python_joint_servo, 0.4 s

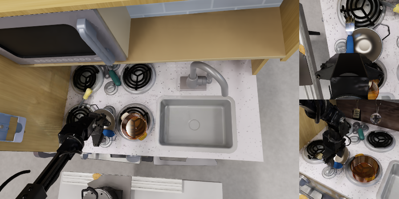R joints 1 -2 48 14 46 -93, 209 26 134, -3 16 -99, 99 -11 -5, 40. Camera 151 -249 767, 25 19 -95, 6 -98 -18
arm.servo_j([0.020, -0.032, 0.844, 0.246, 0.798, -1.625])
arm.gripper.move(0.040)

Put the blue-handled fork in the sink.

arm.servo_j([0.020, 0.034, 0.868, 0.274, 0.712, -1.650])
arm.gripper.move(0.039)
